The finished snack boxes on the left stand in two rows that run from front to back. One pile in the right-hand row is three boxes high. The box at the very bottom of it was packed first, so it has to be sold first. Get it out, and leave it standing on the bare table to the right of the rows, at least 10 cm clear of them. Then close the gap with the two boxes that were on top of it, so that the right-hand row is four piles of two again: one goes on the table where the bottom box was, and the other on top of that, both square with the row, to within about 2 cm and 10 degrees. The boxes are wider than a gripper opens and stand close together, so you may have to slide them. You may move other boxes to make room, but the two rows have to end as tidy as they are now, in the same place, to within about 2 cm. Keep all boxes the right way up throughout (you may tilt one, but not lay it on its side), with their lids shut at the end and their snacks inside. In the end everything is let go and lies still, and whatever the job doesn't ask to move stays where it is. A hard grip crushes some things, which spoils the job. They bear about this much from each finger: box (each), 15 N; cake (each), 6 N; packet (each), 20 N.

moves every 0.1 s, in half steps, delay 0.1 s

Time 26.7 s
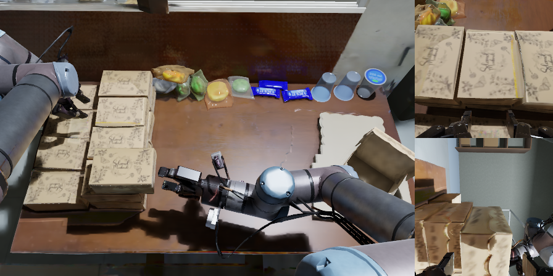C561 R470693324403499525501400500087 L412700380542591502505500400050

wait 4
R497502516
R492508559
R487520619
R481538682
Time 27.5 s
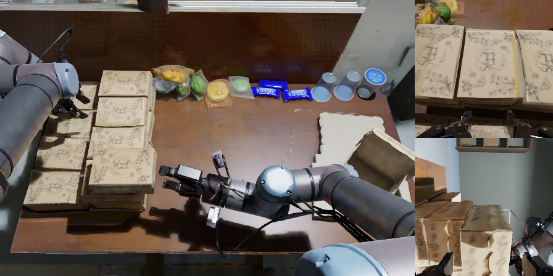C561 R469694328403499525501400500087 L412701380542591502505500400050

R477560732
R482554694
R481570706500502498500
R482584700
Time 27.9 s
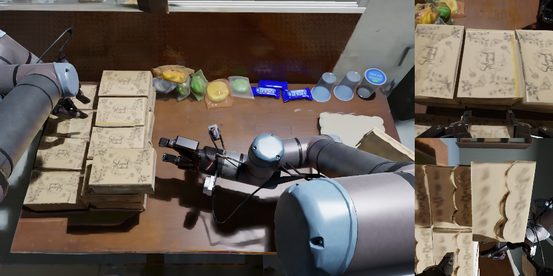C561 R467699352403499525501400500087 L412701380542591502505500400050

R484590692
R488582659
R490560611
R495540567
